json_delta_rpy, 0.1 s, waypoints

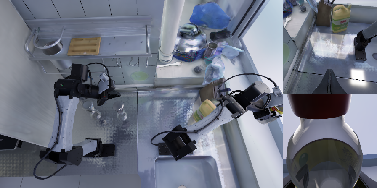R 99 -602 195, -10 -96 -26, -99 10 4, 57. L 195 67 186, 11 -85 -51, -99 -14 2, 0. Camera -129 -48 797, 47 1 -88, -2 -100 -2

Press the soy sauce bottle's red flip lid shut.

{"right": {"position": {"x": 35.9, "y": 71.7, "z": 55.2}, "rotation": {"roll": -2.6, "pitch": -2.0, "yaw": 21.4}, "grip": 0.17}, "left": {"position": {"x": -0.2, "y": -0.1, "z": 0.7}, "rotation": {"roll": -0.3, "pitch": -0.3, "yaw": -0.1}}}
